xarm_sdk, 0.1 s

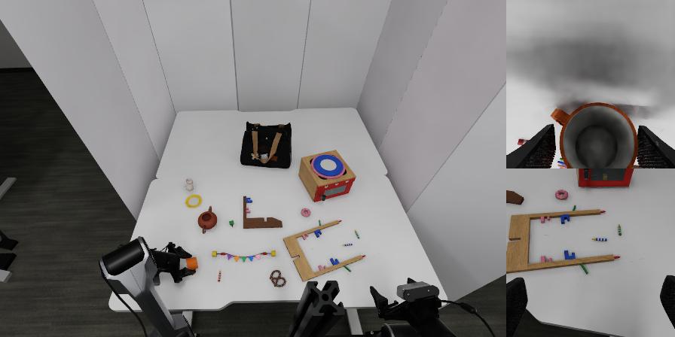R 101 -285 237, 83 12 -55, 17 -98 5, 101. L 256 335 27, 21 -57 -79, 93 36 -1, 59. Camera -129 78 961, 68 1 -73, 0 -100 -2
right.set_servo_cartesian([101.1, -284.8, 236.6, 174.6, -56.4, 14.6])
right.set_gripper_position(850)
left.set_servo_cartesian([255.6, 334.9, 26.6, -179.1, 37.5, 111.9])
left.set_gripper_position(499)

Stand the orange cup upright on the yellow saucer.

right.set_servo_cartesian([101.1, -284.9, 236.7, 174.6, -56.4, 14.6])
left.set_servo_cartesian([256.8, 332.3, 25.4, -179.4, 37.5, 111.4])
left.set_gripper_position(505)
